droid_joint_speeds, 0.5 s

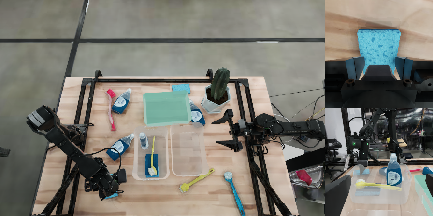R joints 2 5 1 5 -5 3, -23 -215 211, -11 99 3, 99 12 -4, 80. L joints -45 95 46 -31 8 30, -225 266 23, -24 -5 -97, 24 -97 -1, 52. Camera -297 13 1043, 42 0 -91, 0 -100 0

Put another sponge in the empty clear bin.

[0.00, 0.00, 0.00, 0.00, 0.00, 0.00, 0.00, 0.00, -0.05, 0.06, -0.11, 0.00, 0.00, 0.87]
